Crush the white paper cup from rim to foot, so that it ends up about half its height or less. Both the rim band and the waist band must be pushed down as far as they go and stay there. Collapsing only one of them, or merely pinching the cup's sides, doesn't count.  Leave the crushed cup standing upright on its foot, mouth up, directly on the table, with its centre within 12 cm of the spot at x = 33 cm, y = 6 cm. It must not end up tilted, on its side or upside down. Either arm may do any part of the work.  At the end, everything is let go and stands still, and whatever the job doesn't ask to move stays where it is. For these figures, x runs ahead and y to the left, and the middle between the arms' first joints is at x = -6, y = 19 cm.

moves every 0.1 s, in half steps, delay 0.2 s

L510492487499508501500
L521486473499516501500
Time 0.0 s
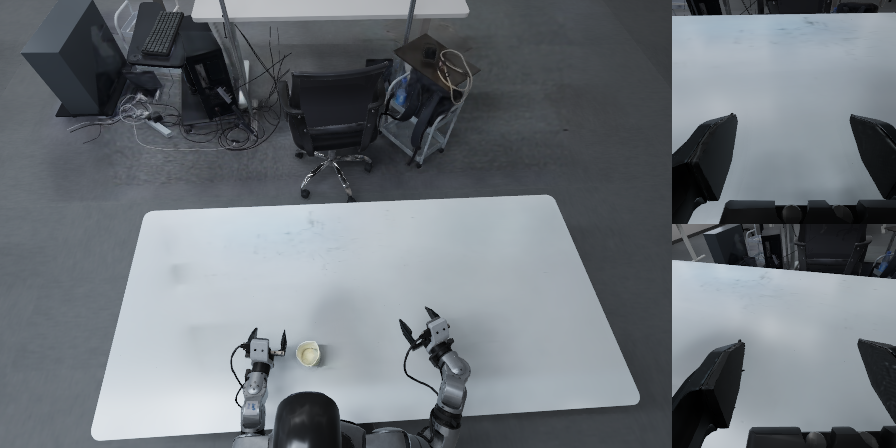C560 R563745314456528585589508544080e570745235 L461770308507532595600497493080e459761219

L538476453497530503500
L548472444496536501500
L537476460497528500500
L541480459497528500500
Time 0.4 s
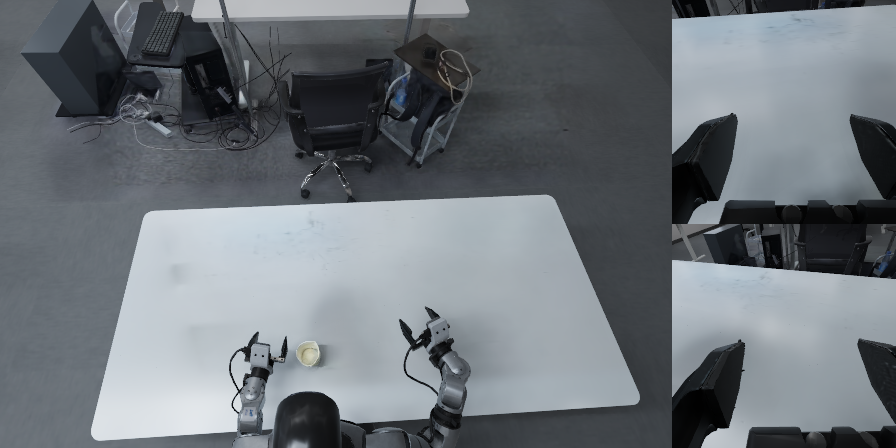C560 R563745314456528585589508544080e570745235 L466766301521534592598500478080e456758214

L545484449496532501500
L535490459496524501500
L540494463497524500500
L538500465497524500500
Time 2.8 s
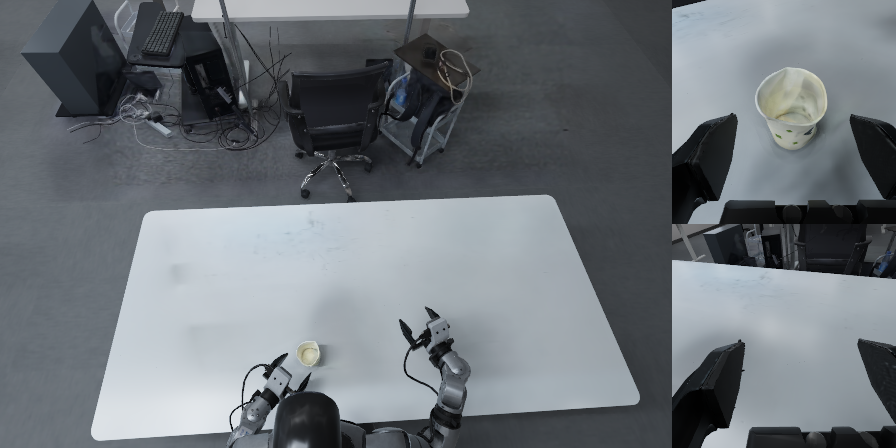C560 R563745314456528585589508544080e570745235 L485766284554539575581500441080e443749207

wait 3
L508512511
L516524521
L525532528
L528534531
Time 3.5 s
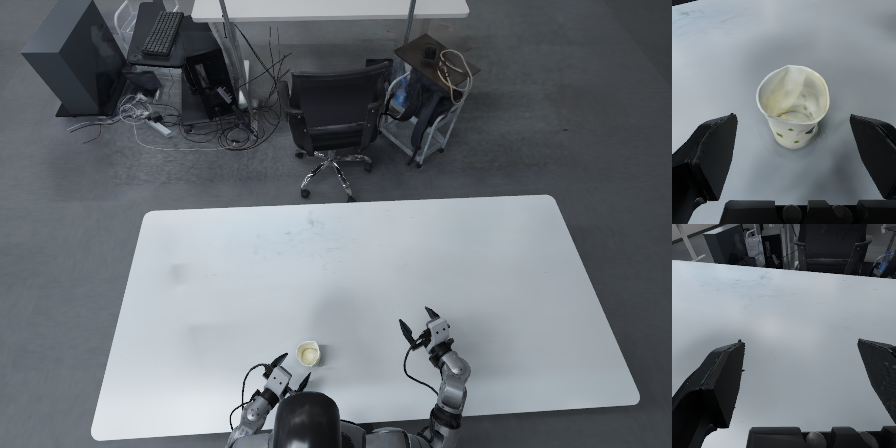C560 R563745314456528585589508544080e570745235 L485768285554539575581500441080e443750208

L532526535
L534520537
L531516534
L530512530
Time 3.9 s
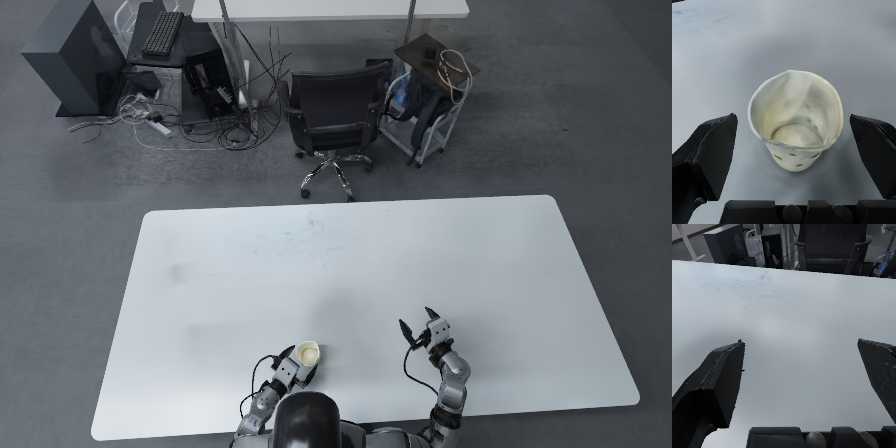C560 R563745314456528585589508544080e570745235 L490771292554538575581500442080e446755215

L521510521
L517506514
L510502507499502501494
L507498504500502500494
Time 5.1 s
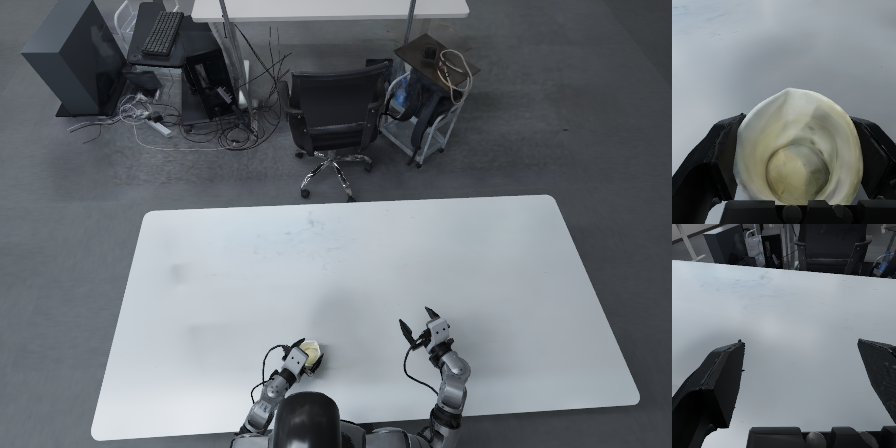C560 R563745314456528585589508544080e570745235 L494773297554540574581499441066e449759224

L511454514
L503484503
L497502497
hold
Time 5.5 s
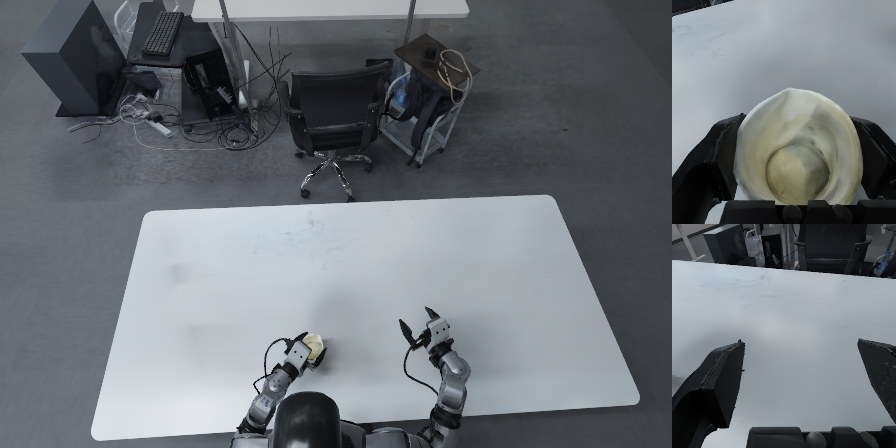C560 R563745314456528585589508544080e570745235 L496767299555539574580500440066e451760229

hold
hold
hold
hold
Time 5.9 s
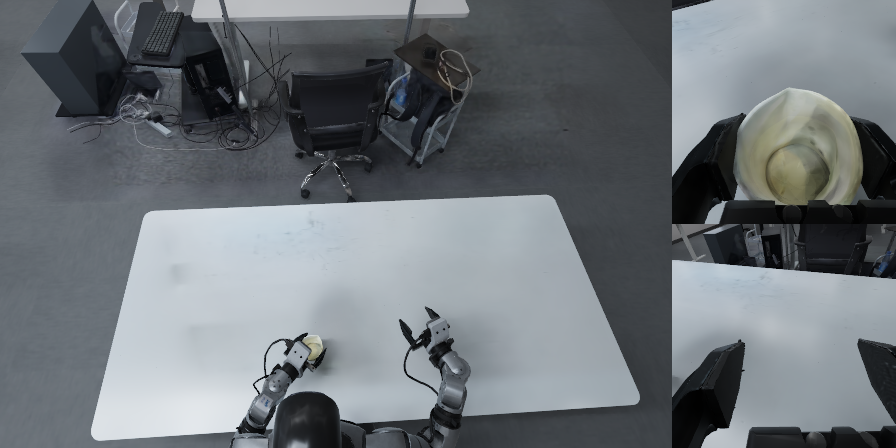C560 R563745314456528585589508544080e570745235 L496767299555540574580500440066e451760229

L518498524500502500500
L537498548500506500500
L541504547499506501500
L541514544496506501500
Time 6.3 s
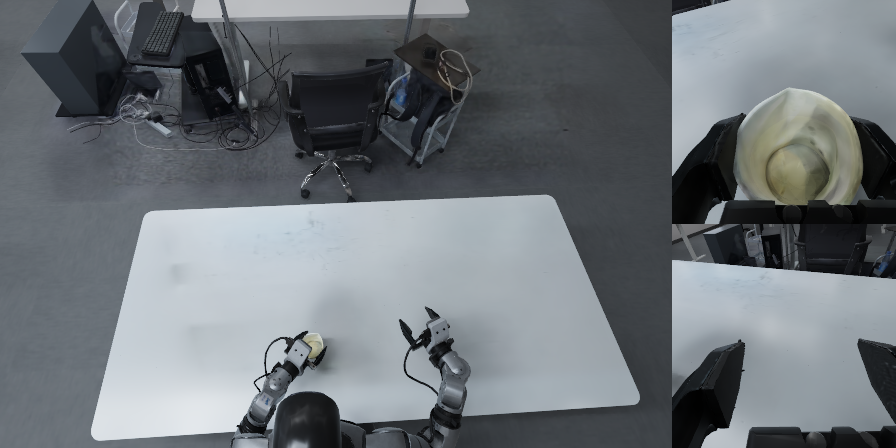C560 R563745314456528585589508544080e570745235 L499765304556538574580500440066e452761233

L545512551496506501500
L552506561497508500500
L535506541499506501500
L535514541499506501500
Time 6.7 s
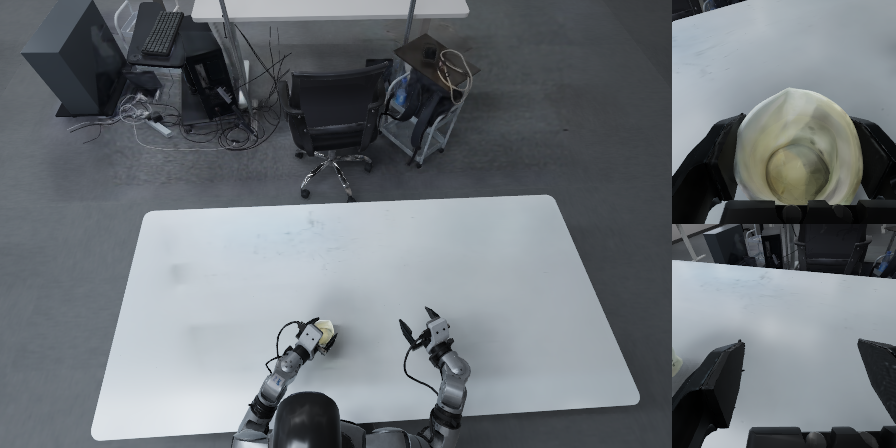C560 R563745314456528585589508544080e570745235 L508765314559539571577499436066e458760245

L538514547499506501500
L545512554500508500500
L538514544500506503500
L527520533
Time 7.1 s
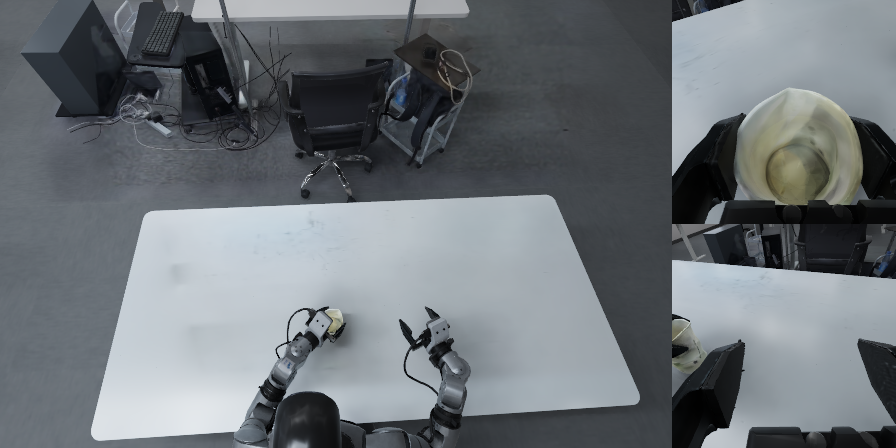C560 R563745314456528585589508544080e570745235 L513767321561539568575498434066e461759252

L521520524
L516518518503504500500
L516510516
L514506514
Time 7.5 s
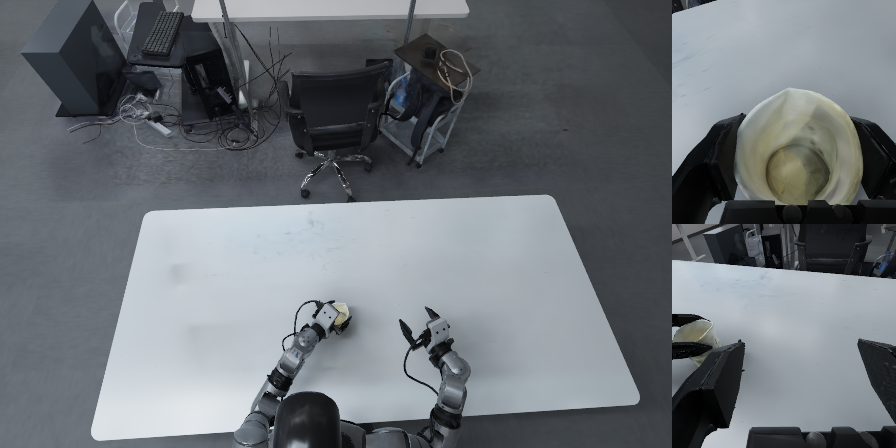C560 R563745314456528585589508544080e570745235 L516772325562541567574498433066e464757256

L514504514
L516504513
L514506511
L511508509
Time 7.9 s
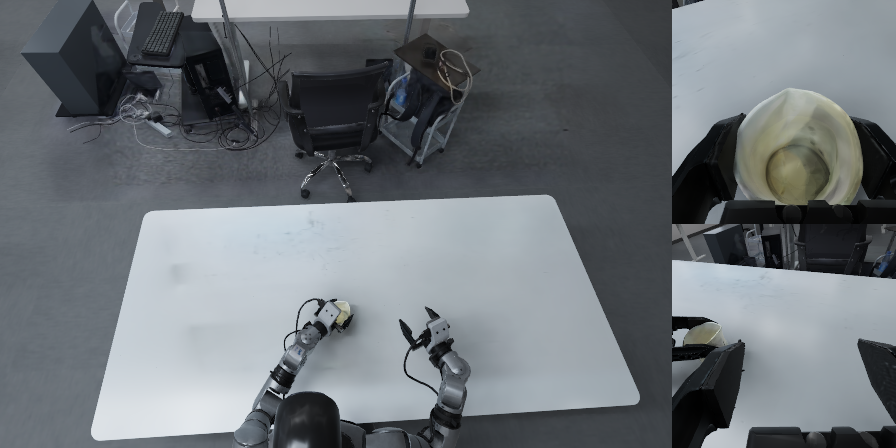C560 R563745314456528585589508544080e570745235 L518773327563540567574498432066e466756257

L507506504
L504504501
L503504500
L503504500
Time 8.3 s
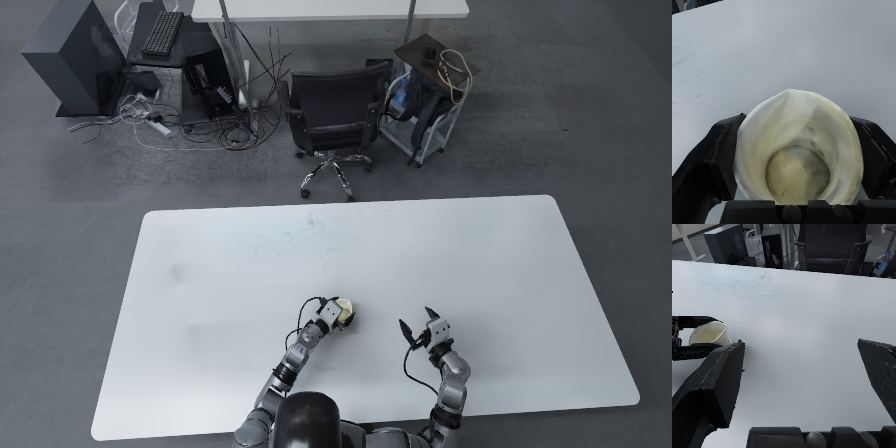C560 R563745314456528585589508544080e570745235 L519774329563538568574499432066e466756258

L503504500
L501504499
hold
hold
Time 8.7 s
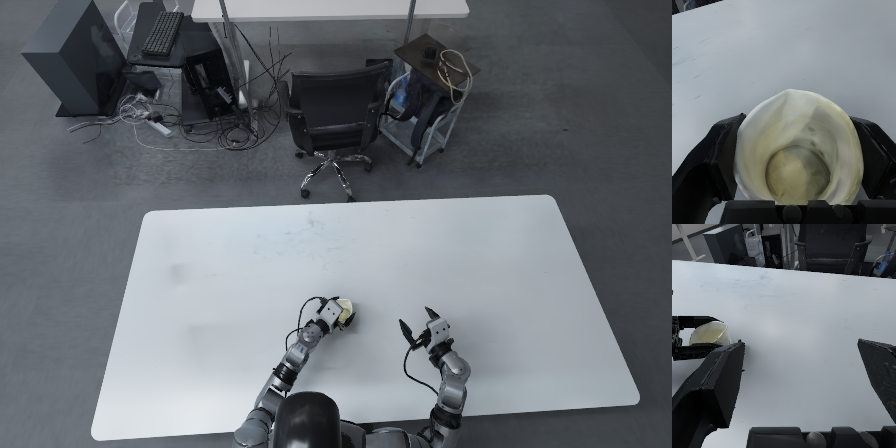C560 R563745314456528585589508544080e570745235 L519774329563539567573499432066e467756258

hold
L500502500499500501515
L500502500499500501515
L501496501501500499510
L503486503504500496500
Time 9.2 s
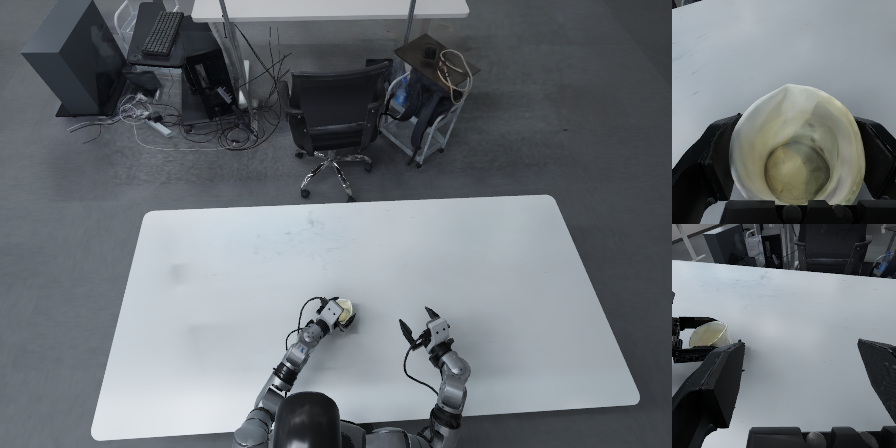C560 R563745314456528585589508544080e570745235 L519776328562542566573499432079e467756258

L503488503
L501492501
L501494501
L497464497497500503500
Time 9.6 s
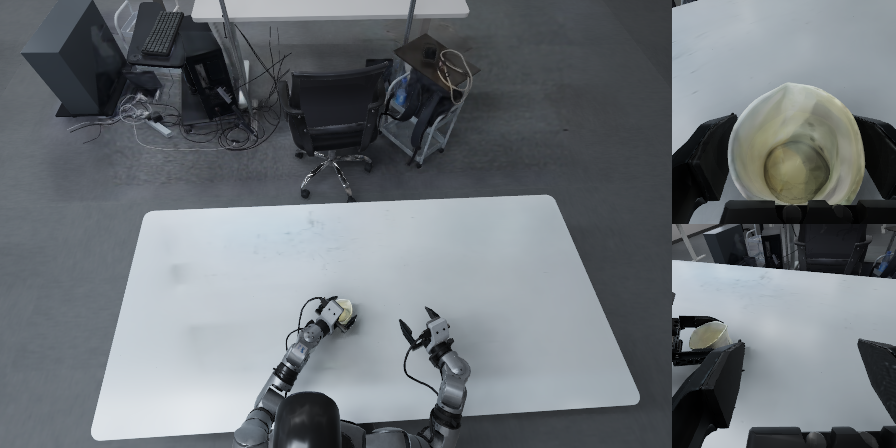C560 R563745314456528585589508544080e570745235 L519775328563540567573499432079e467755258

L493434493491500508500
L492444494491500508500
L493476496493500504500
L493504499
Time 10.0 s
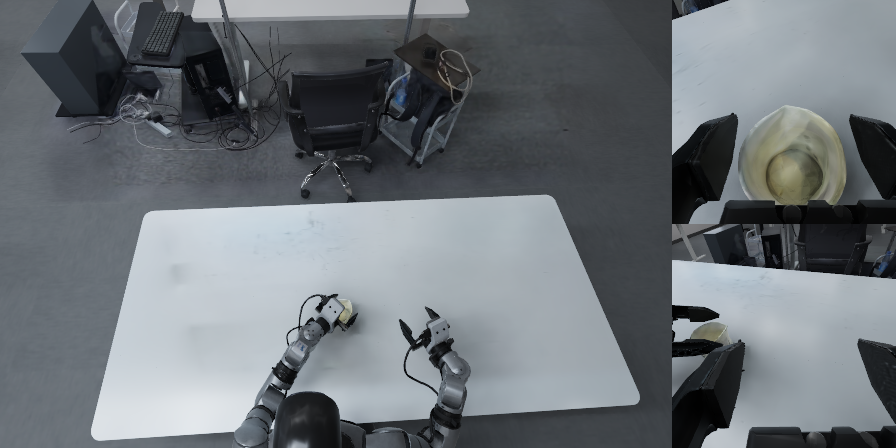C560 R563745314456528585589508544080e570745235 L519766328562543566573500431079e467754260

L496502501
L496502501
L496502501
hold
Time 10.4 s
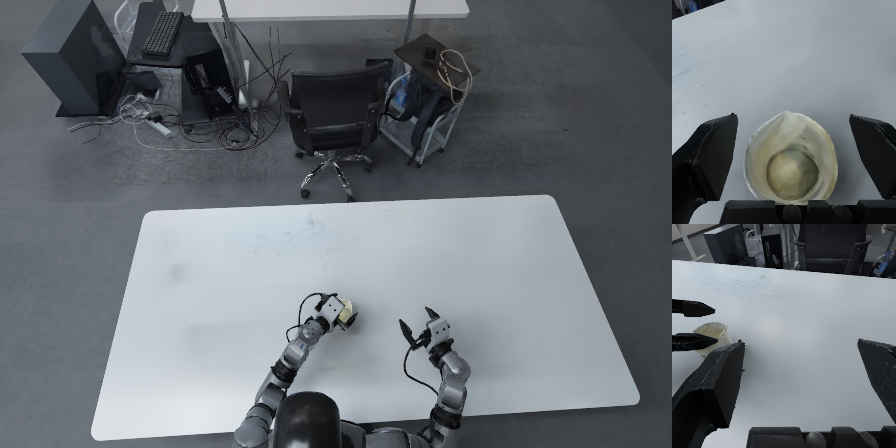C560 R563745314456528585589508544080e570745235 L519766327562544565573499432079e467754261

hold
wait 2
L499500501501500501468
L500500500501500501468
L500500500500500500480
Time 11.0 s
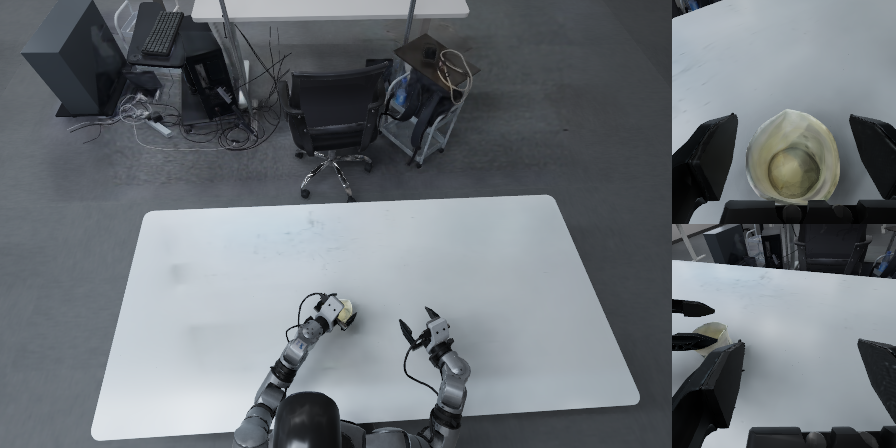C560 R563745314456528585589508544080e570745235 L519766328561544565573499432068e467754261

hold
hold
hold
hold
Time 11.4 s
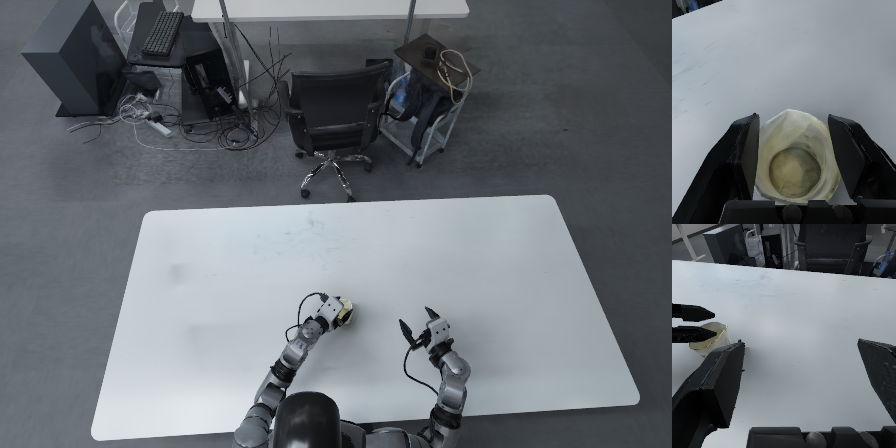C560 R563745314456528585589508544080e570745235 L518766328561544565573499432048e466754261

L501510501
L501520501
L499534499499500501500
L496544493496500504500
L496548493
L494556494496500504500
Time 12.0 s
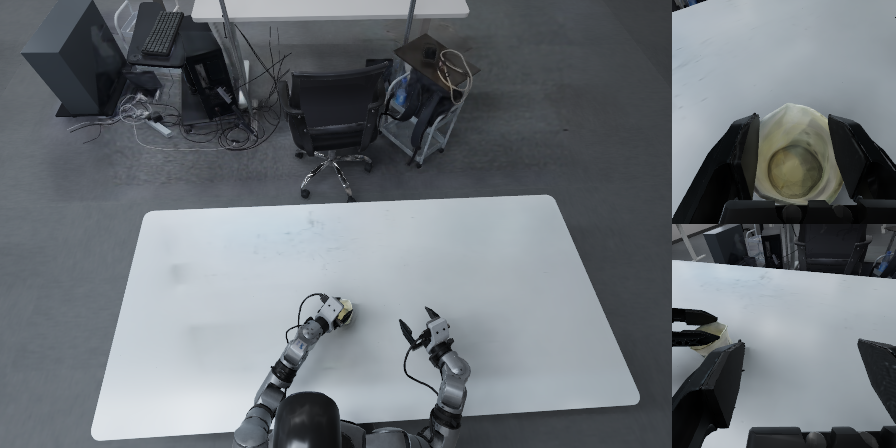C560 R563745314456528585589508544080e570745235 L519769328562544565573499432048e466754260

L490574490493500507500
L489578489489498508500
L487572487489498508500
L486566486487498510500
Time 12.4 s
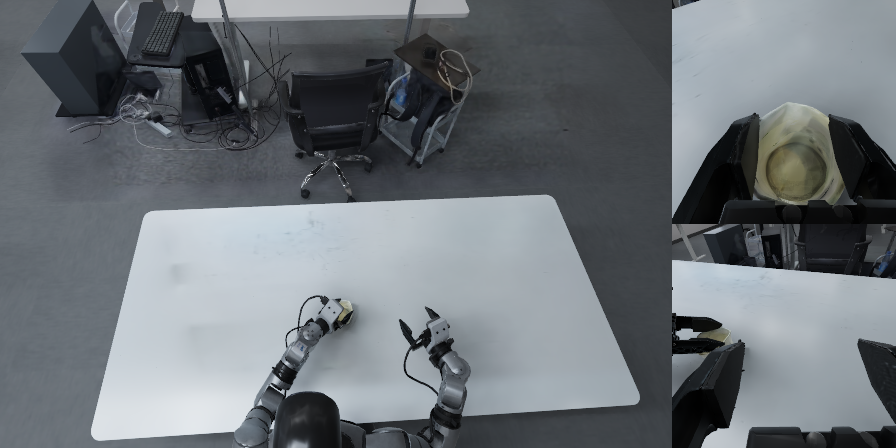C560 R563745314456528585589508544080e570745235 L519776328562543565573500431048e466755259

L486560483487500510500
L484556482486498511500
L483556480486498511500
L480556480484498513500
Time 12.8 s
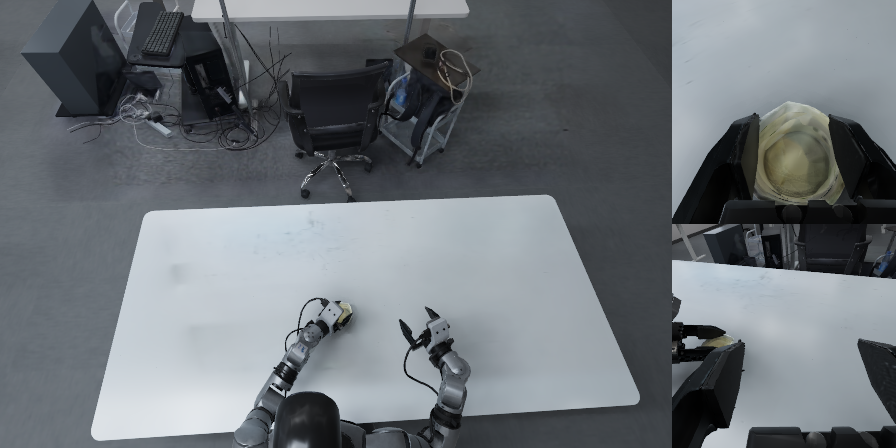C560 R563745314456528585589508544080e570745235 L519779328562544565572500431048e466755258

L480560480484498513500
L479566479483498514500
L480564477482498513500
L479564476480498514500
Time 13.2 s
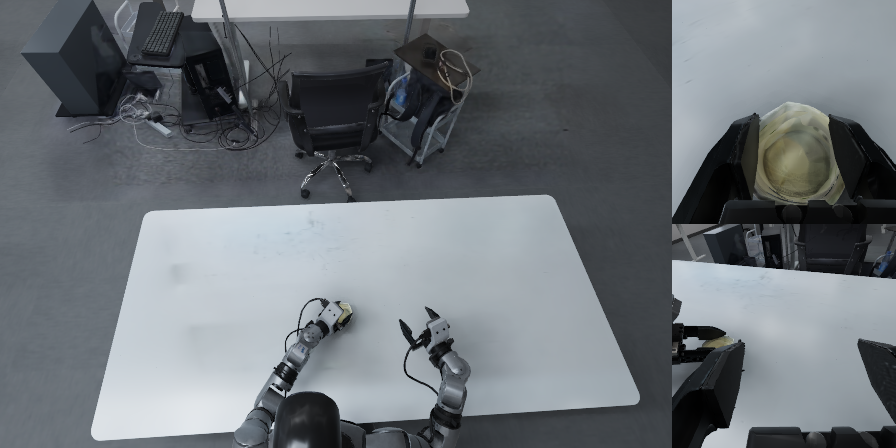C560 R563745314456528585589508544080e570745235 L519779328563542565572500431048e466755258

L479564476480496514500
L477564477480496514500
L477564477480496514500
L477564477480496514500
L477564477480496514500
L477564477480496514500
L477564477480496514500
L489528489489496506500
L500492500497496497500
L493474496
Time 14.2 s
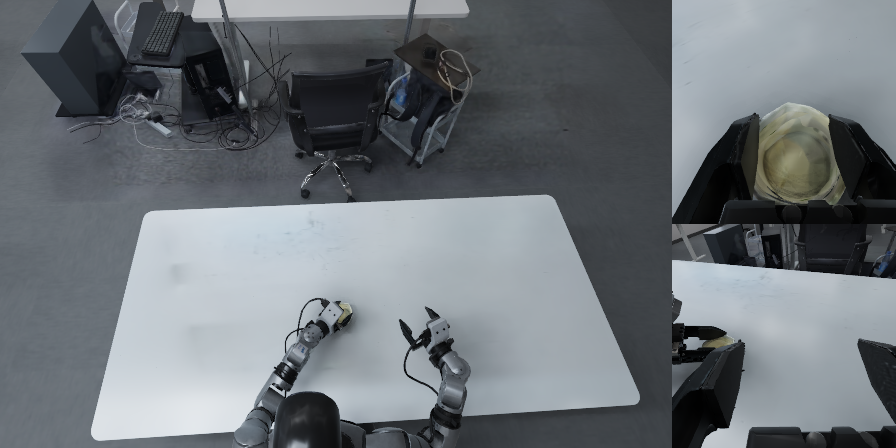C560 R563745314456528585589508544080e570745235 L519779328563543565572501431048e466755258

L492458489
L477440474500500500516
L465436462500500500516
L451438448499500499526
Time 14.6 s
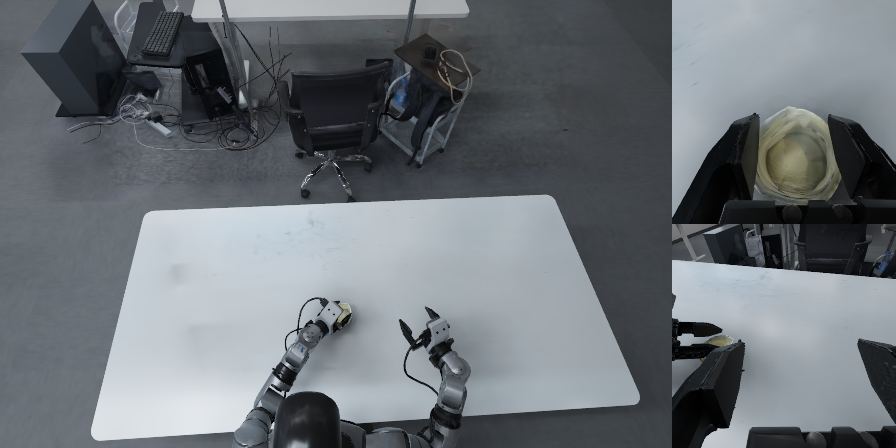C560 R563745314456528585589508544080e570745235 L518773327561544565573500432054e465756257

L448438442499500499518
L465460459499500499510
L484482479
L496500493
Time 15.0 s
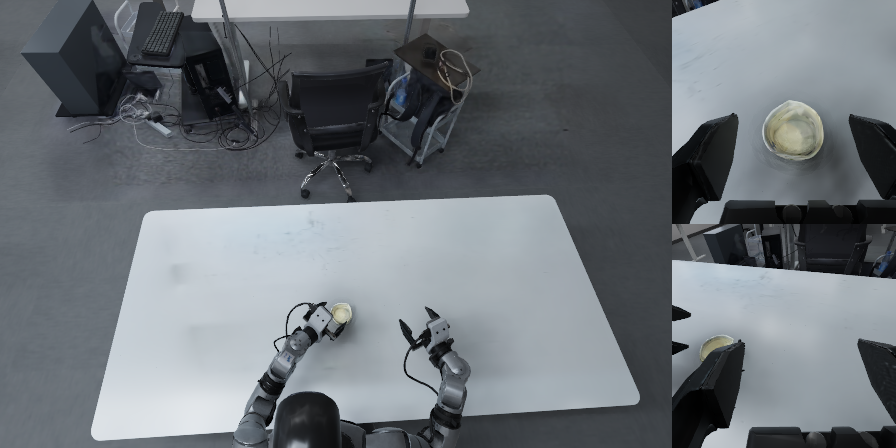C560 R563745314456528585589508544080e570745235 L509763319561544566573501432079e460757255

L497504497
L497504497
L499504499
hold
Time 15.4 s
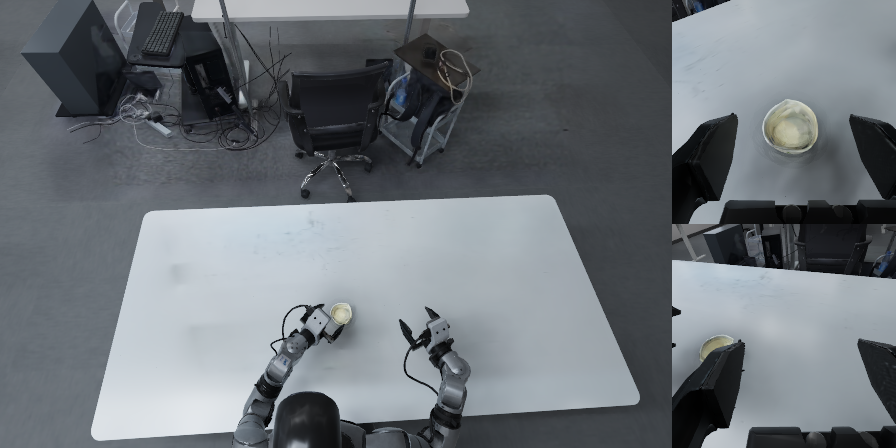C560 R563745314456528585589508544080e570745235 L509763318561544566573500432079e459757254

hold
hold
hold
hold
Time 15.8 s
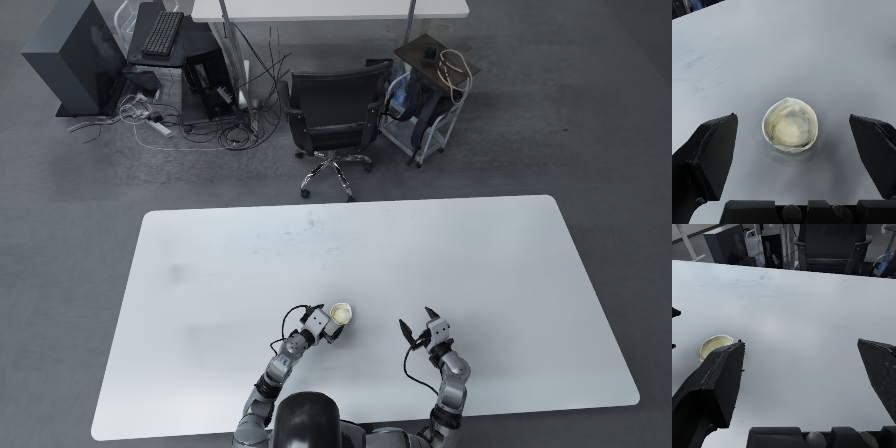C560 R563745314456528585589508544080e570745235 L509763318561544566573500432079e459757254

hold
hold
hold
hold
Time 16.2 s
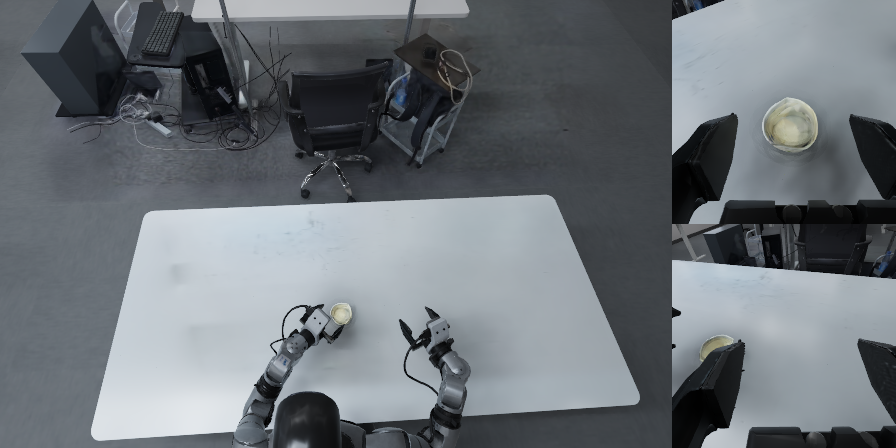C560 R563745314456528585589508544080e570745235 L509763318561544566573500432079e459757254

hold
hold
hold
hold
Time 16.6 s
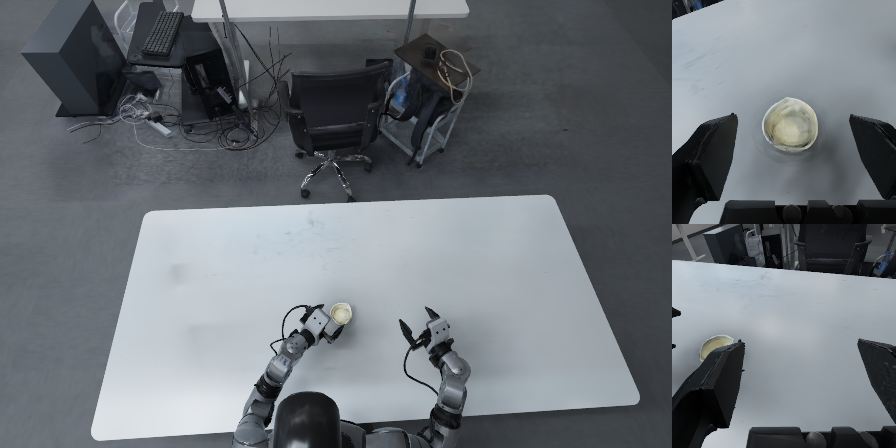C560 R563745314456528585589508544080e570745235 L509763318561544566573500432079e459757254

done
